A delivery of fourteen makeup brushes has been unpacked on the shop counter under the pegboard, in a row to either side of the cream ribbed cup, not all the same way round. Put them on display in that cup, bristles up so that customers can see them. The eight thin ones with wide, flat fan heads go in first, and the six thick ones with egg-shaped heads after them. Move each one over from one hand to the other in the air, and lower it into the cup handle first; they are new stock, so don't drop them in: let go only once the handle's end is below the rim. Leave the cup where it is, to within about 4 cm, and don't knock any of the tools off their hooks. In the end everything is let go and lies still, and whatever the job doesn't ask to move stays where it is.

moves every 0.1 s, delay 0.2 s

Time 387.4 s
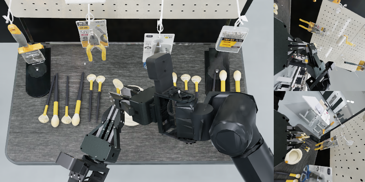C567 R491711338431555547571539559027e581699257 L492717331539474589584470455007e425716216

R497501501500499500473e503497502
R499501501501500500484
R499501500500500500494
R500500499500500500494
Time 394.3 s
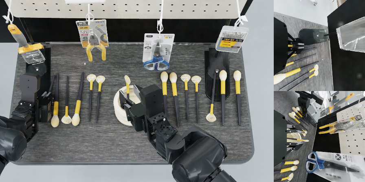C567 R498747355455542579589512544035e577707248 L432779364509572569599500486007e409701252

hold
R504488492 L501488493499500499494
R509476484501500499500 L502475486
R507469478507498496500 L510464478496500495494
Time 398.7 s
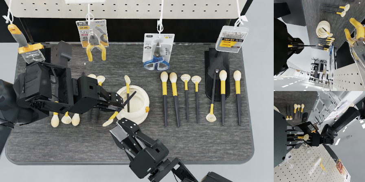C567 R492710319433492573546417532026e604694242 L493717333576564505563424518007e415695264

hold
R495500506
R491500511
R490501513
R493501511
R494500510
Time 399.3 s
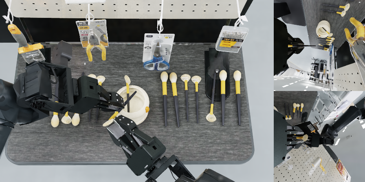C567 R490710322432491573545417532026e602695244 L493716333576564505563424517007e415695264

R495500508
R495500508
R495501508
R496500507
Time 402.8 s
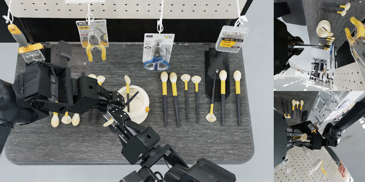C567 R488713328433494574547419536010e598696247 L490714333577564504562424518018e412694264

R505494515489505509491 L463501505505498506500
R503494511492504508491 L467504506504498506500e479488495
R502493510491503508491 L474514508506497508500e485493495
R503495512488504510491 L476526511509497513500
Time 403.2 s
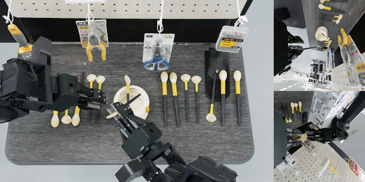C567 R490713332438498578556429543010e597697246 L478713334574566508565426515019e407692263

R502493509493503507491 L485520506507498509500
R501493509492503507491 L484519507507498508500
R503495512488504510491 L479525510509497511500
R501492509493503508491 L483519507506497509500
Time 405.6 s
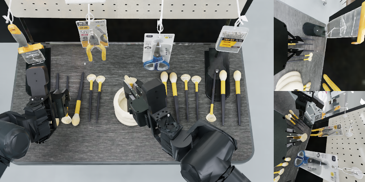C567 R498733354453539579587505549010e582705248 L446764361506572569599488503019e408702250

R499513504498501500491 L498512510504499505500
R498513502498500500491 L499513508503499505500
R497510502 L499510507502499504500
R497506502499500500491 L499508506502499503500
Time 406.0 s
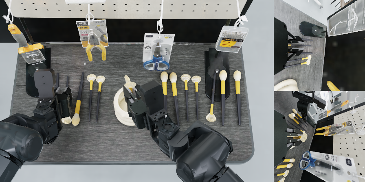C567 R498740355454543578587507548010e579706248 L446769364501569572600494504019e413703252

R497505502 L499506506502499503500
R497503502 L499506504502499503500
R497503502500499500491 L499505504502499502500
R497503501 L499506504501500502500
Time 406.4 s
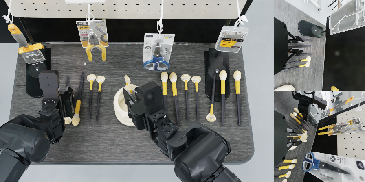C567 R498745355454544577588507548010e577706248 L446772367497567574600498506019e416704253

R498502502 L499505504501500503500
R497500502 L499502503
R497497501
R497495501e502497504 L498500501
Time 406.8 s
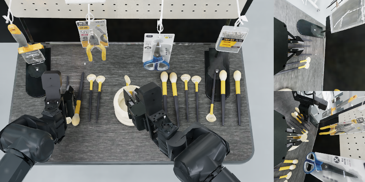C567 R498747355454545577587507548010e577706248 L446774367496566575600499506019e418704254

R497495501 L498500501
R499495502
R500496502
R499496502
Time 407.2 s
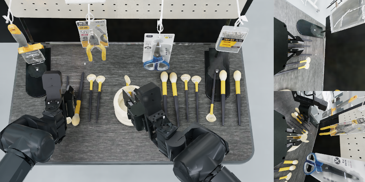C567 R497747355454545576587507548010e577706249 L446774368496566575600500506019e418704254

R499497501
R499498500
hold
hold
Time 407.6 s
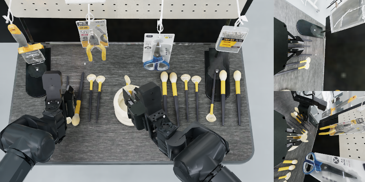C567 R497746356454544577587507548010e577706249 L446774368496566575600500506019e418704254

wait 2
L500503501
L500506501
L501507500
L501507500
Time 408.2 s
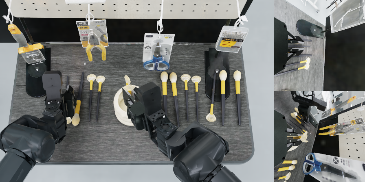C567 R497746356454544577587507548010e577706249 L446775368495566575600500506019e419704254

L501508500499500499500
L501508500
L501506500
R500500500499500500527 L501503500500501500481
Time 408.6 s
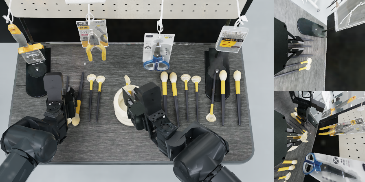C567 R497746356454544577587507548010e577706249 L446778368496567575600500506019e420704255

R500500500499500500527 L500500500500501500481
R500499501500500500522 L499500500500500500490
R501500501500500500506 L499500500499500500494
L500500500499500500494
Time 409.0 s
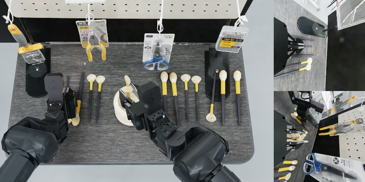C567 R497746355453545576587508549035e577706249 L446779368496566575600500505007e421704256

L500499500500500500494
hold
hold
R504489493 L501488492
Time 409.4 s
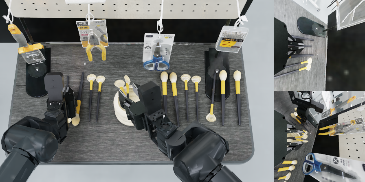C567 R497746356453544577587508549035e578706249 L446778368496567574600500505007e420704255

R508478486 L502475485499500499494
R507470479507498497500 L508465476496502494494
R505471475512496494500 L514463469492503490494
R499481476512495494500 L515466472493502489494
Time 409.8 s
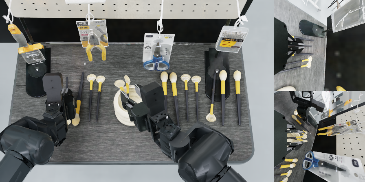C567 R500738352454543578587504549035e583705247 L448771362499570572600496505007e414704251

R496489482511495495500 L514471477494502490494
R495493485510495495500 L514475477493502491494
R495492484510495494500 L515473481492502490494
R495490483512495493500 L518472484492502489494e501501498
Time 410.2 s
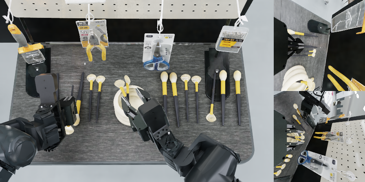C567 R499731344452532582583486554035e590704243 L456758350514578561598480503007e407702247

R495492485510496495500 L514477489494502491494e503502500
R495493485510495495491 L519477492493502490494
R495490483513494493491 L522476492491502488494
R496493486509496495493 L516479499495501491494
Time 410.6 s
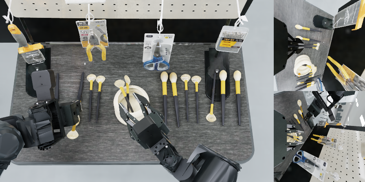C567 R498727340450524583578472556033e593702242 L462750344525582552595469503007e407702247

R495491486509496495500 L515480500494501491494
R495487485513495493500 L523477496490503488494
R496492487509496496500 L517481500494502491494
R496493487509496496500 L516481500494501491494
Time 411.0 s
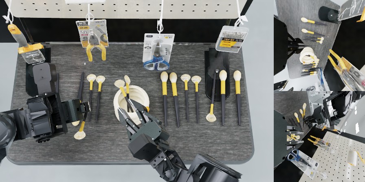C567 R497722334446515583571455554027e596701241 L471742341540582540589455505007e409702251

R495488485513495493500 L522477495491502488494
R495492487509496495500 L517481500495502491494
R496491487509495495500 L516482500494501492494
R496488484513494494500 L522477496491502488494
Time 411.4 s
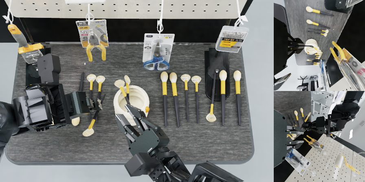C567 R495719330443508582564443551027e599699240 L478734340551580532583444508007e413701256

R496491488509496496500 L519482498494502491494
R496494489507497496500 L515486499494502493494
R496491488509496495500 L517484497493502492494
R497492488509496496500 L516484498494502492494
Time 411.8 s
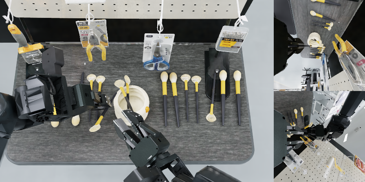C567 R494715326438501579557431545027e602697241 L485728338562575521575435513007e415700259

R497495491506497497500 L512489498496501494494
R497496493505498497500 L509491499497501496494
R498496493505498498500 L509492498497501496494
R498497494504498498500 L508492499497501497494
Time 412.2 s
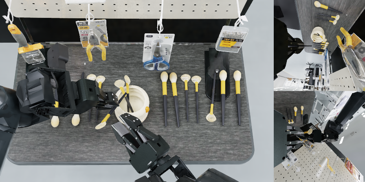C567 R493712322435496576551424539027e603695241 L490722337569571515569429516007e417699262

R498497495503498498500 L507494499498501497494
R498497495503498499500 L507494500498500497494
R498497494503499499500 L506494499498500497494
R498498495503499498500 L507494499498501497494e496495504
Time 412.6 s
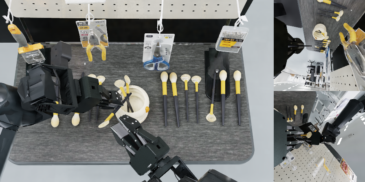C567 R493711320433494574548420536027e604695241 L493720336573568512565427519007e418698263

R498498496 L505496499e495495504
R499499497
R499500497
R499500498
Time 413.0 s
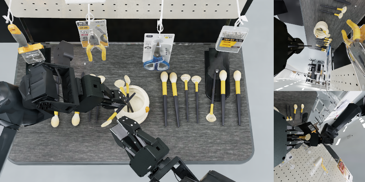C567 R493710320433493574546418534027e604694241 L494719336574566510564426519007e417697264

R499501498
R499501498
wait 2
R495501505
R492502510
R490501512
R492500510
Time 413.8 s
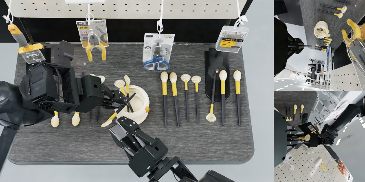C567 R491711321432493573546418535027e603695242 L494718336574566510564426519007e417697264

R494500508
R495500507
R495500507
R495499508
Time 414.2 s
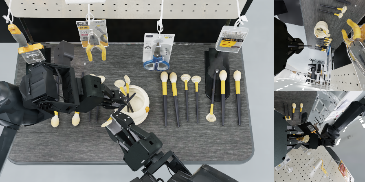C567 R488712324432493573546418535027e600696244 L494718336574566510564426519007e417697264

R496499507
R497499505500500501474
R498499503500500501474
R499500502500500500484
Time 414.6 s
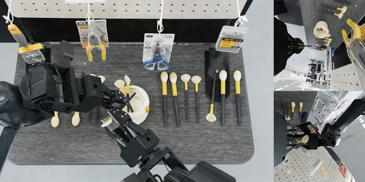C567 R487711326432493573546418534013e599697246 L494719336574567510564426519007e417697264

R498502501499500500492 L502498500
R499501501499500500492 L502498500
R499501500499500500492 L502498500
L502498500
R499502500 L502498500
R499502500 L502499500
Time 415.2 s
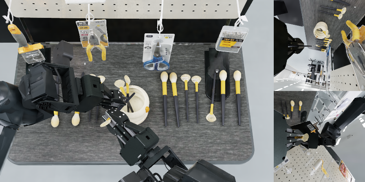C567 R487711326433492574547418534009e598697246 L493719336574567510564426520007e417697264

R499502500 L501499499
R498502500 L500497499500500499514
R498502500 L498496499500500499513
R500502504496501502492 L488492498500500500510
R503503508492503505492 L478491498
R506502513489505508492 L467494501502499503500
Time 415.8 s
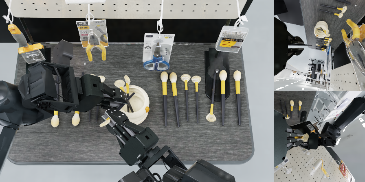C567 R487711327433494574549421537009e598697246 L492716335575566509563425519018e414696263

R506500515488506510492 L460500502504499506500e472487495
R504498511493505507492 L470503502503499506500e477489496
R504498511492505508492 L481516504505498510500
R505499515488506510492 L487528506507498513500
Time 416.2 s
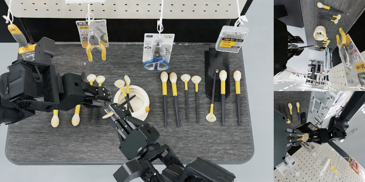C567 R489712331438497579558431543009e596699245 L481714336572568513566427517018e409694262

R507498518486507512492 L485533507508498514500
R507498518486507512492 L485532508509498514500
R507498517487507512492 L485532507509498513500
R507498517487507511492 L485532506508498513500
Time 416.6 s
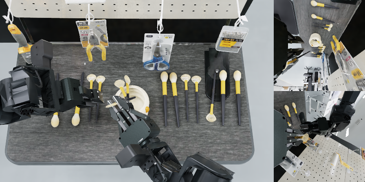C567 R491712337445504583571451550009e593701244 L477725340558578524578439510018e408695260

R508499518486507511492 L485532506508498514500
R508497518486508512492 L486532507508498514500
R507496518487508512492 L487533506508498514500
R507497517487507512492 L487533506508498514500
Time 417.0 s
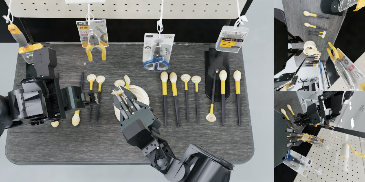C567 R494713343452513587582474550009e589704244 L472737343543583536588453504018e408697257

R508500518486507512492 L488535507508498514500
R508503518486508511492 L489536509508498514500
R506516515488506508492 L491534510507499513500
R505528512490503506492 L493532511506499511500
